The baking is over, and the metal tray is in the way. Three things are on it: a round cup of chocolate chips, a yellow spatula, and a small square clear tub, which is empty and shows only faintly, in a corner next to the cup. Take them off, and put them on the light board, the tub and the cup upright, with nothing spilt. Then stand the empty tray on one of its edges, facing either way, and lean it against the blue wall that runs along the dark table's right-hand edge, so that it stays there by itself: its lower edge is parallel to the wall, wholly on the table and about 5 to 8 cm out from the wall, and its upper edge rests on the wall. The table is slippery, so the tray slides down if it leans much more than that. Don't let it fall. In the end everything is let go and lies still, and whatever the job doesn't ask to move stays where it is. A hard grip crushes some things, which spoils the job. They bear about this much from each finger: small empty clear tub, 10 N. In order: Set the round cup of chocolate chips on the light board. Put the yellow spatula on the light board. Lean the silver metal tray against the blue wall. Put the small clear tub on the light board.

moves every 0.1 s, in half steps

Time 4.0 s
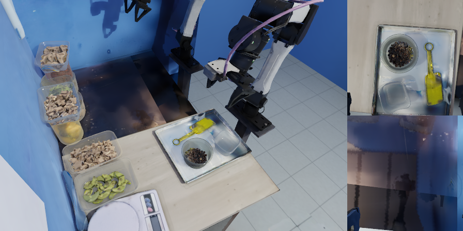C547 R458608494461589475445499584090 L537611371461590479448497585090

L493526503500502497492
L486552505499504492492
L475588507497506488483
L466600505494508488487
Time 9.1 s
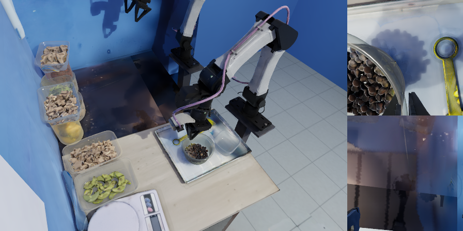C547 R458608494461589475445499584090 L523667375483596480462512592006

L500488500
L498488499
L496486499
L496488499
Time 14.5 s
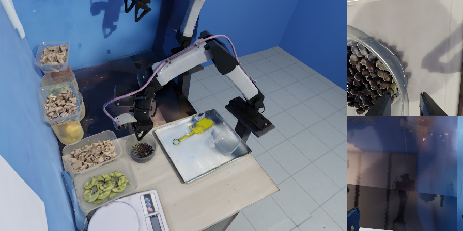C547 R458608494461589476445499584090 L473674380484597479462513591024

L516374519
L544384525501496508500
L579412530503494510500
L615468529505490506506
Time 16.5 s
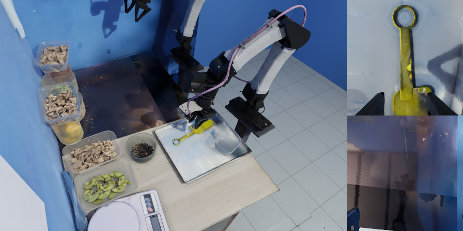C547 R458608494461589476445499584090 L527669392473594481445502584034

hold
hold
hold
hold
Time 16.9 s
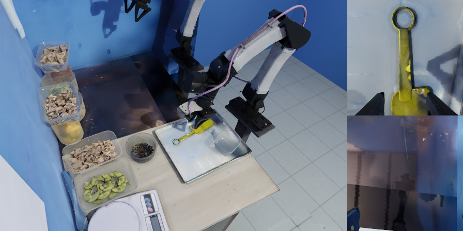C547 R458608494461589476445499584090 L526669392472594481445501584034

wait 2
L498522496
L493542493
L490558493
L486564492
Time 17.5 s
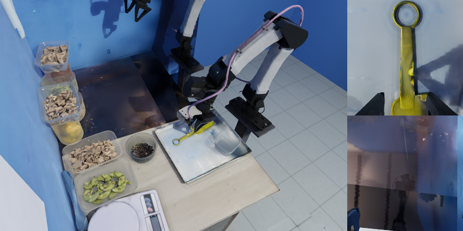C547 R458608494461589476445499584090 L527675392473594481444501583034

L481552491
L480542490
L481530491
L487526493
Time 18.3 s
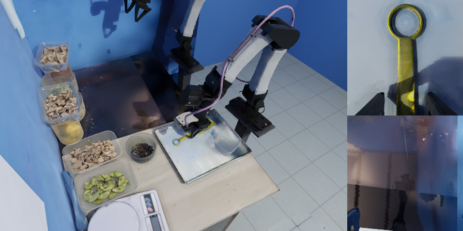C547 R458608494461589476445499584090 L524682390471594481444499583034

L503512502499506494500
L503512502499504494500
L503510502501504496500
L500504503
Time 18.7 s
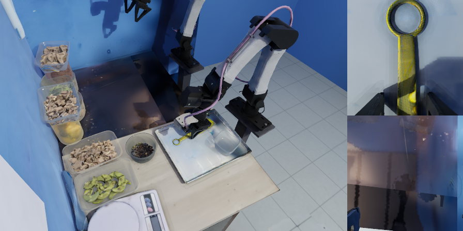C547 R458608494461589476445499584090 L524683390472594481445500583034

L499500502500502500466
L499500502500502500466
L500500500500500500485
L500500500500500500486
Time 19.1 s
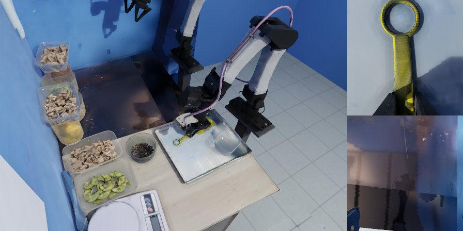C547 R458608494461589476445499584090 L524683390472594481446500584016

L500500500500500500486
L500476500
L500454500
L498428499
L494410498
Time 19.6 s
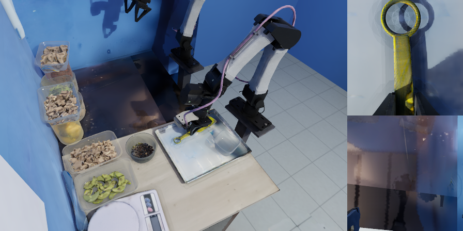C547 R458608494461589476445499584090 L524678390472594481446500584016

L497418500
L508436503
L514462505502500494490
L512478504
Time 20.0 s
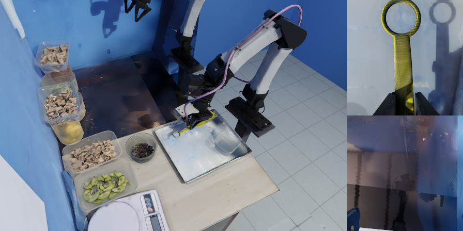C547 R458608494461589476445499584090 L523670390472594481446500584016

L506482502
L502482501
L497480500
L494480498
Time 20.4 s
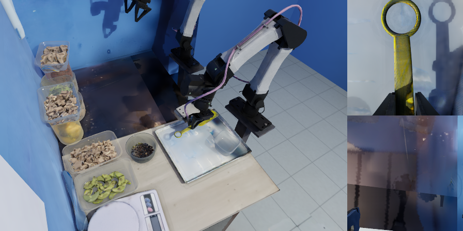C547 R458608494461589476445499584090 L525670391474595482446501584016

L494482498
L496488499
L500494500
hold
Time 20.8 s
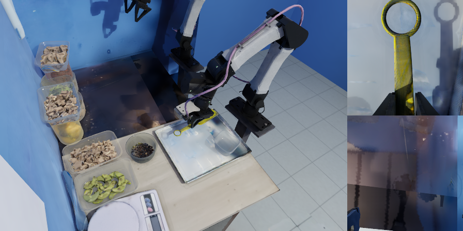C547 R458608494461589476445499584090 L524668390473594482446501584016

hold
hold
hold
L510500475
L522500452
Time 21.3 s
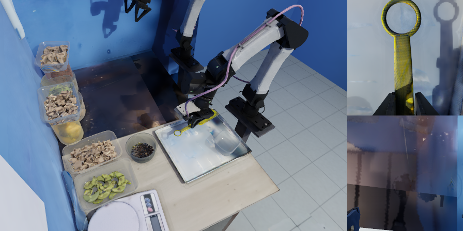C547 R458608494461589476445499584090 L525668389472594482445500584016

L541500416
L554502398
L559504392500506500490
L558504393500510500490
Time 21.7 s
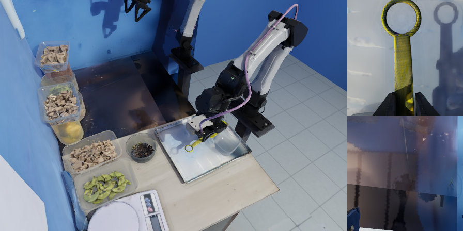C547 R458608494461589476445499584090 L535667371474594479440501580016

L552506394500514500490
L550510393501516498490
L551514396503516500490
L552514397503516500490
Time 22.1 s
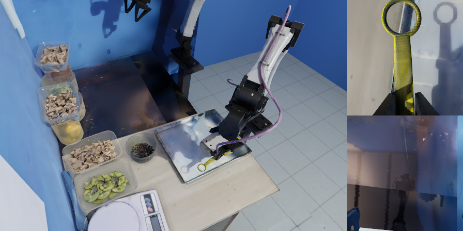C547 R458608494461589476445499584090 L545666351474594478440502580016

L553516400504516501490
L552520402504514501490
L540546425506514502490
L529572450507512500490
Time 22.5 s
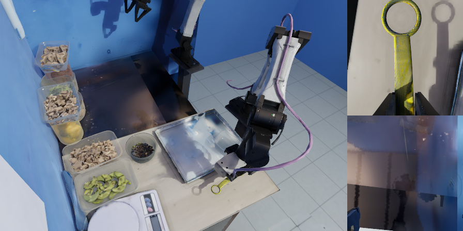C547 R458608494461589476445499584090 L554668334474594479441502581016

L511588481507512500490
L500586493505508504490
L494568498501506506490
L498558503
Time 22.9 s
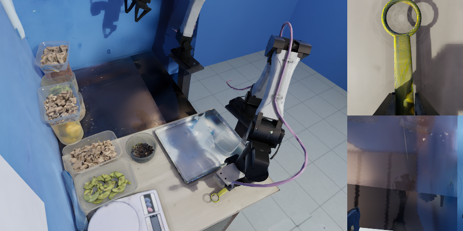C547 R458608494461589476445499584090 L554677332473595481445501583016

L499544504
L501534506
L501530508
L503530512506500502490
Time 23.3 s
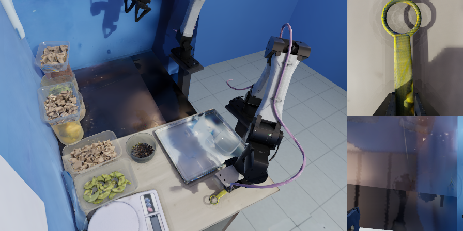C547 R458608494461589476445499584090 L554679331472594479445502584016

L504530515507500500490
L504526515507500500490
L501514508
L500504503
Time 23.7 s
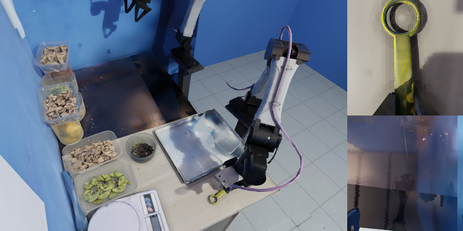C547 R458608494461589476445499584090 L554683333472594482445500584016

hold
hold
hold
R512512484 L503476502500500500524
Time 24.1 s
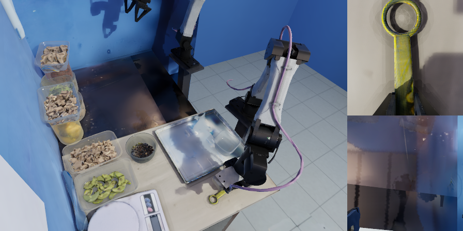C547 R458609494461589476445499584090 L554683333472594482445499584017

R523524468498500496500 L505452504500500500524
R547544438497502493491 L508424506501500498520
R558552421495506494491 L506396502
R564560408495510494489 L511388515503496500500
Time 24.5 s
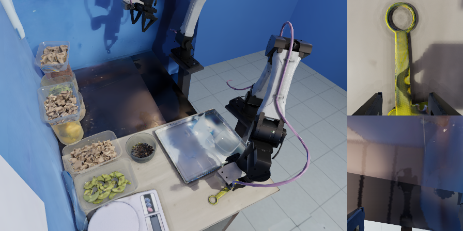C547 R468617483468591474440502580080 L555675333472595483445499584038

R560562407492516494494 L522398541511492498500
R554562406491520496491 L533432573525488496500
R552562404491522496493 L538460594534486495500
R553562400489522495490 L539478603539482494494
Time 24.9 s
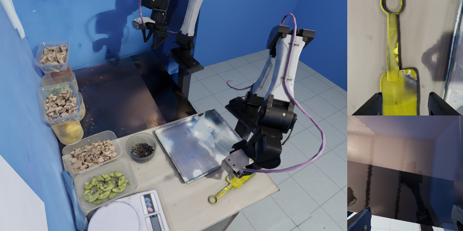C547 R481629467474593474440506580068 L559666341474596490442493581037

R552566397489522495494 L540490608542480493494
R554570396490522493491 L539496613542480493493
R555568394490520493493 L538494611542480493500
R554568391489520495490 L533492601536480494500
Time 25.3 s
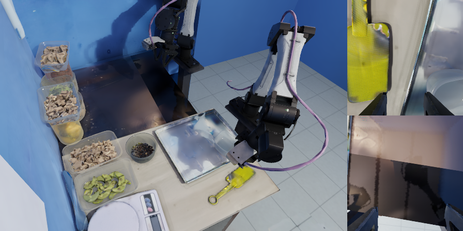C547 R493641451478594474443509582056 L565666356477597506435480573030

R557570391487518493493 L530490591534482495500
R559570392489518492491 L525490575528484496500
R560570390489516492494 L520488564522488496500
R561568389489516492491 L513486544515492496500
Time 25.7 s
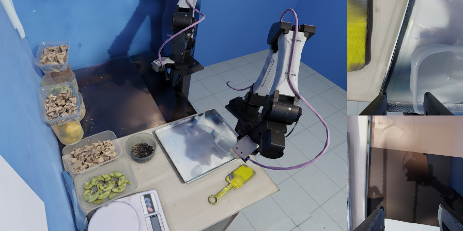C547 R505655437483595475446512584045 L568667365478596517431472567030

R564562381486514492493 L508486530511494498500
R561552379483514493491 L505486521507494497500
R561552381483514493494 L504486518506494499500
R551544399486512492493 L503486517506496499500
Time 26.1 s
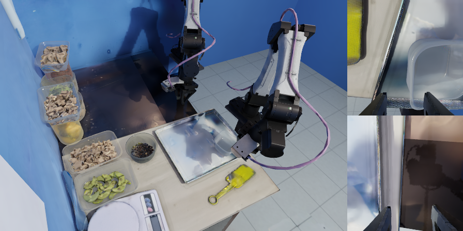C547 R516666420486595472450518585033 L569667366478596518430471565030

R544536416489510495500 L503486517506496499500
R524518446491508496500 L502488514
R512504467494506498500 L501492508
R502498484496504499500 L500496503
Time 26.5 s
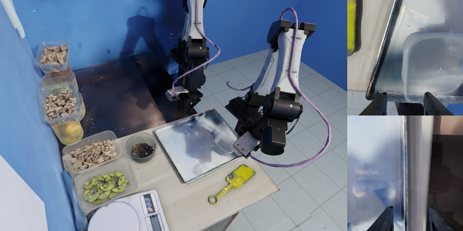C547 R520670413488594469453521585031 L569665368478595520429470564030

R501498488
R501500491
R501500491
R501500491 L501500496
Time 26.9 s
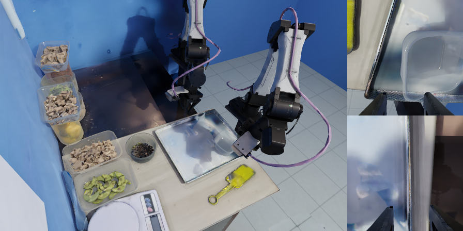C547 R520669412488594469453522586031 L569665368478595521429470563030

R502502494 L501500496
hold
hold
hold
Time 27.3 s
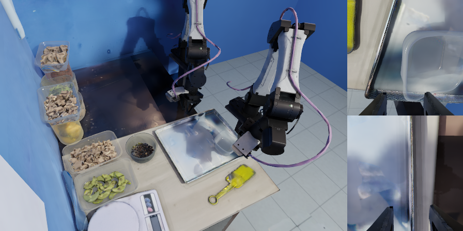C547 R520670412487594469454522586031 L569665368478595520428470563030

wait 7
R498518496 L496516502
R496536492 L492532504498504499500
R496548492 L490548510
R495552494 L489560519
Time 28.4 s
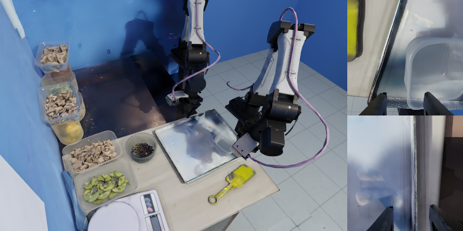C547 R520674410487594468454523586031 L569668368478596518429471565030

R494546498 L489564519504504498500
R493540503 L488560516
R494534505 L489550512503502500500
R493528507 L492540511
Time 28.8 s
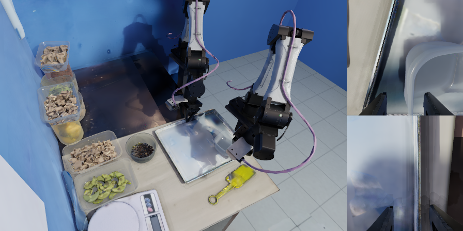C547 R520679408487594467454524585031 L567676369478596519430471566030

R491522509 L493528510
R492518511 L496520512
R492514514 L497516515
R494514515 L500514517507500497500
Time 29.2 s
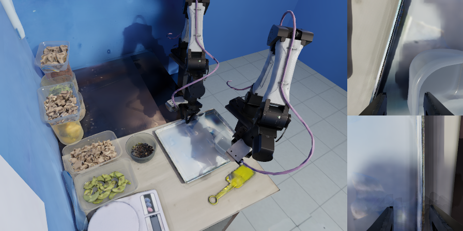C547 R520679407487593466454524585031 L567677368478596517431472566030

R493514517 L500514520507502497500
R493514517 L499514522507502497500
R495512514506500499470 L500512517507500497477
R497506508503500500470 L500506510504500498477
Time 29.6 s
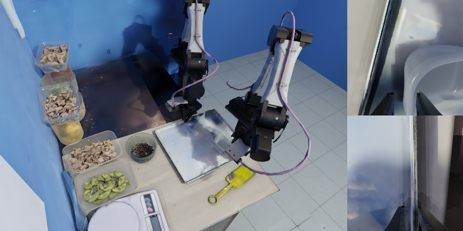C547 R520681409487594468454523586007 L567678370479596520431471566011

R496504505503500500490 L500502503501500498489
R498502506
R499502504
R499502504
R499502504 L502474501
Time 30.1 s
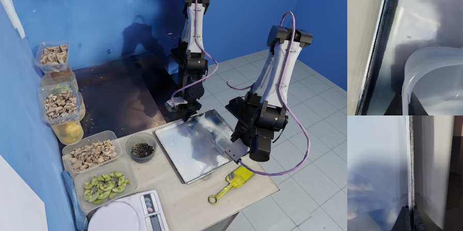C547 R520681409487594468454523585004 L566678371479596521431470566004

R499502504 L503448500
R499502504 L501416498
R499502504 L500394493
R499502504 L501386498
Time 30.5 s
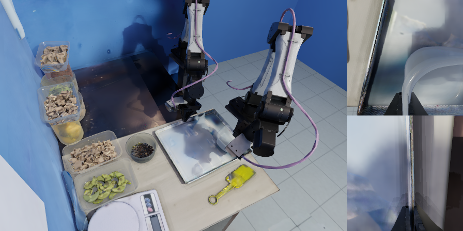C547 R520681409487594468453523585004 L566668369478596519431471566004

R499502504 L505388511
R499502504 L507390517507500497500
L507390517507500497500
L507402517
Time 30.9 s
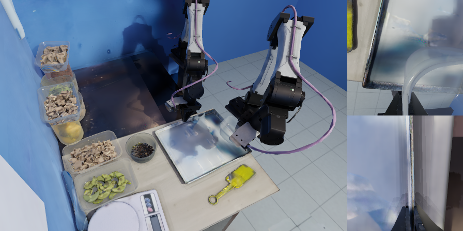C547 R520681409487594468453523585004 L566653368478596519431471566004

L508414520
L508444520
L507464517
L505478514
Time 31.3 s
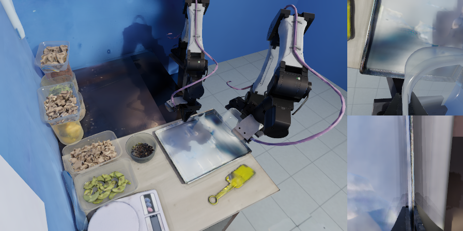C547 R520681409487594468453523585004 L566646369479595522431470565004

L503480507
L503482502
L502482501
L501484498
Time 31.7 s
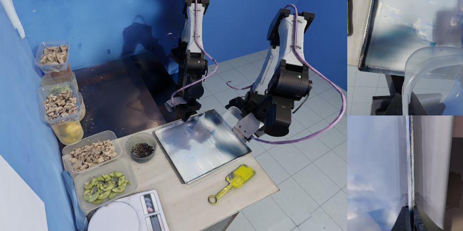C547 R520681409487594468453523585004 L566645370479595522431470565004

L501488498
L501494498
hold
hold
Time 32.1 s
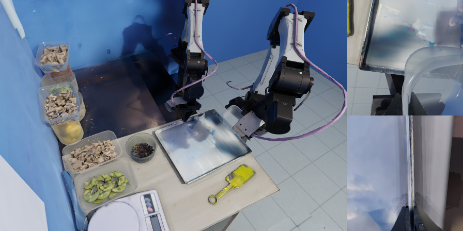C547 R520681409487594468453523585004 L566644370479595521431470566004

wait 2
R488480523 L483502485
R475458548 L465502470498498499500
R458430578503500502498 L439504451
R449404594 L424510438500496497500
